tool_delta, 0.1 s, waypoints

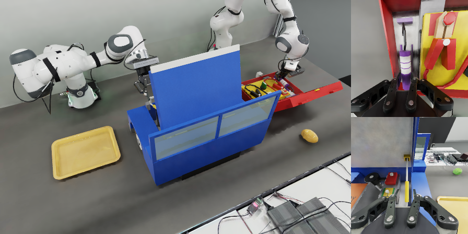R -112 771 894, 32 66 -68, -91 0 -42, 42. L 717 1019 1367, -1 97 23, -91 9 -41, 30. Camera 1077, 0 71 70, 100 0 0

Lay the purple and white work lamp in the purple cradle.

R501501500501500501501 L510499514500499501470
